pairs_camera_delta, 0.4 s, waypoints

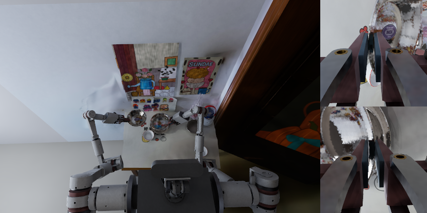R 75 130 1354, -48 35 81, 83 48 29, 7. L -246 105 1332, 70 15 70, 63 -59 -50, 7. Camera 1287, -1 -55 -84

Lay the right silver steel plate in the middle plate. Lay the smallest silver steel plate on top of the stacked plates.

R: position x=-6 y=+9 z=+12 rotation rx=-0.4 ry=-0.5 rz=+0.0 grip=-7 | L: position x=+0 y=+0 z=+0 rotation rx=-0.3 ry=-0.4 rz=+0.4 grip=-7
